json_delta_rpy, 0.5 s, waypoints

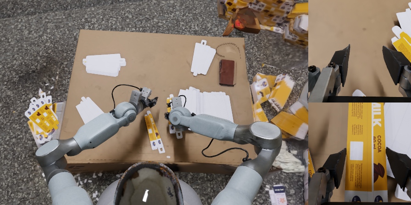R 502 -111 68, 36 3 -93, 15 -99 3, 54. L 591 0 104, 57 -41 -71, -45 -88 15, 44. Camera 70 0 1389, 35 0 -94, 3 -100 1

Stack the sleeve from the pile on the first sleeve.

{"right": {"position": {"x": -49.7, "y": 65.0, "z": -12.8}, "rotation": {"roll": 0.9, "pitch": 0.1, "yaw": 6.6}, "grip": 0.52}, "left": {"position": {"x": -11.7, "y": 64.7, "z": 0.2}, "rotation": {"roll": 3.1, "pitch": 6.2, "yaw": 11.7}, "grip": 0.49}}
